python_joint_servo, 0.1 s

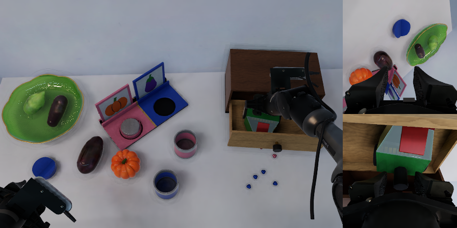R joints 8 108 -71 -7 30 15, 450 -251 107, 49 -1 -87, 3 100 0, 49. L joints 6 37 -28 2 45 48, 192 320 193, 64 12 -76, 51 68 53, 38. Camera 3 2 855, 49 1 -87, -1 -100 -2
right.servo_j([0.138, 1.879, -1.237, -0.124, 0.523, 0.262])
right.gripper.move(0.049)
left.servo_j([0.113, 0.650, -0.484, 0.036, 0.783, 0.832])
left.gripper.move(0.038)

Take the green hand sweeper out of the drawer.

right.servo_j([0.139, 1.880, -1.229, -0.136, 0.496, 0.274])
right.gripper.move(0.009)
